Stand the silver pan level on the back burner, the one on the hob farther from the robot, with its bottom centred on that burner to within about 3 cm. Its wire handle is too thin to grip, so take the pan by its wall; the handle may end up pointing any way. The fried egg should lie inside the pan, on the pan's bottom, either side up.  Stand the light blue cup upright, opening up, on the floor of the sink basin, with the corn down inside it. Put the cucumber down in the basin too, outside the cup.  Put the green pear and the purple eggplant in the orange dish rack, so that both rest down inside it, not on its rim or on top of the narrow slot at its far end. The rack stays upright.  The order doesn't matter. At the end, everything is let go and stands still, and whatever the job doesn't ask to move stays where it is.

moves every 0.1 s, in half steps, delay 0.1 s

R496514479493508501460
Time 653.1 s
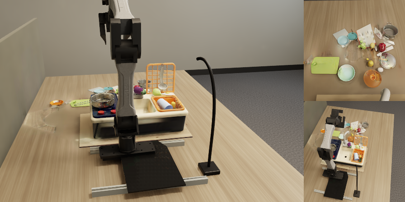C522 R459563562485568572598500521074

R490528457487518505460
R484556426474534510466
R483584403461550514488
R482604396453564517505
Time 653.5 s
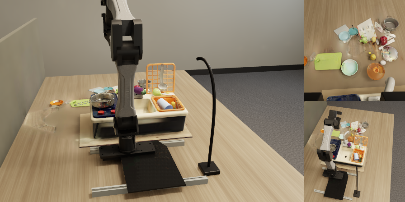C522 R456566552488573567599506511026

R484608397451572518500
R484606397453578519500
R481602398455580518500
R475600396454582520500
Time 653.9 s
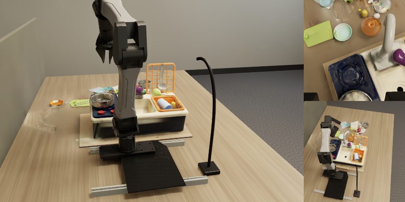C522 R453580536499586550598511482023

R473600392454582521500
R473594397456578520500
R472590399457574518500
R473576421466562518500
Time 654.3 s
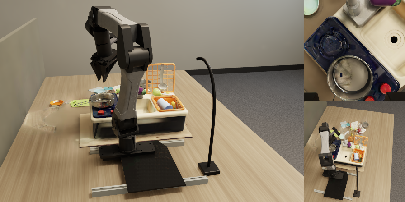C522 R449593520506595529583511446023

R478568440473554517500
R492548473486542512500
R505536498496530505500
R508526501497518501500
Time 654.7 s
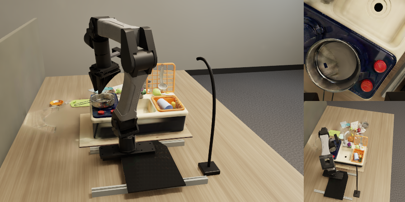C522 R446601513504598521565513425023

R511524494494510498500
R509524489491506496500
R507522490491504496500
R507522490491504496500
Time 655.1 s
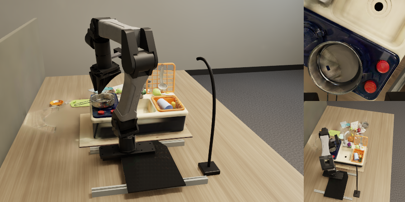C522 R446601514503598521563515424023

R508522491491504496500
R506518492493504497500
R502512494
R502506496
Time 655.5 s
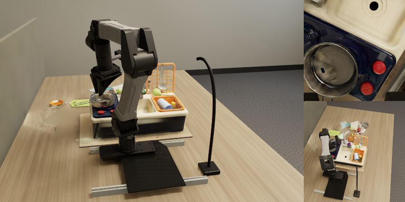C522 R447603513505598519562512422023

R501504498
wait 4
R514508513505498493506
R530516526509496484506
R542526538514496478500
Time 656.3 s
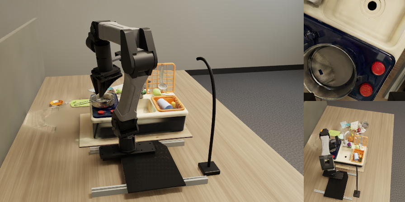C522 R448605514507598519561511421029

R553532545518496473500
R543538532514496478500
R531540518507496483500
R521538507505496489500
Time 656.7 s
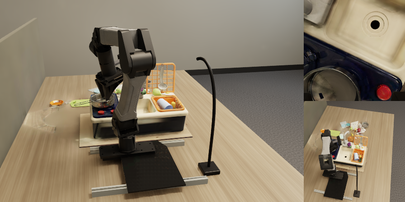C522 R453612519515596525561511422029

R514536504503496493500
R510522502502496494500
R510506502504496495500
R507496505505496498470
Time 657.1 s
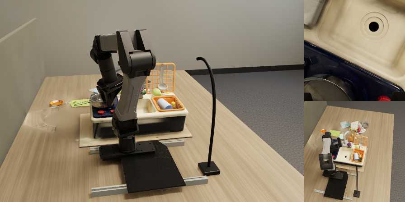C522 R454617519517596524562509422029

R507494503505496498470
R507494503505496498486
R506494502503496497500
R505494504
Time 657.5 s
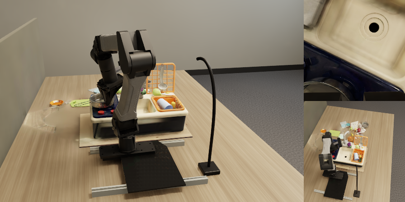C522 R455617519517595525562510422001

R503496503
R500478504
R499460508
R496460509
